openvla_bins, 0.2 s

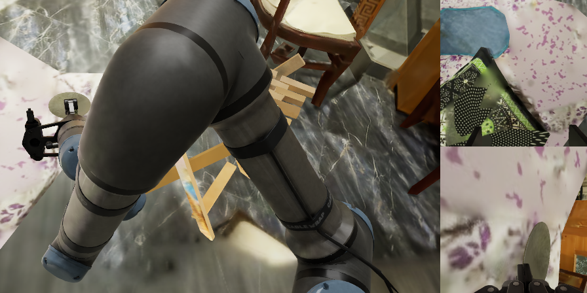R -364 -68 891, -41 -30 86, 0 -95 -33, 3. L -541 -51 260, -40 19 90, 88 -18 43, 88. Camera 1169, 23 -62 -75

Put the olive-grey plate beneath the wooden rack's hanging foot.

130 126 122 128 128 128 0 128 128 128 128 128 128 255
